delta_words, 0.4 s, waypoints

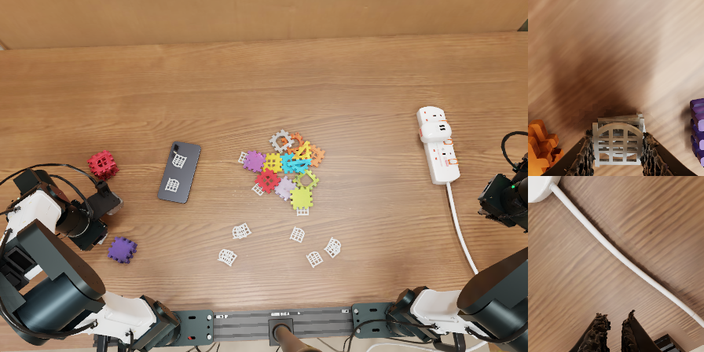R 452 764 187, -1 100 -1, 77 0 -64, 6. L -404 881 170, 0 100 0, 77 0 -64, 27. Camera 908, -1 94 33, 100 1 0

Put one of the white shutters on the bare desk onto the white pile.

R away 1 tipaway 1 close 1 L near 1 tipaway 0 open 19
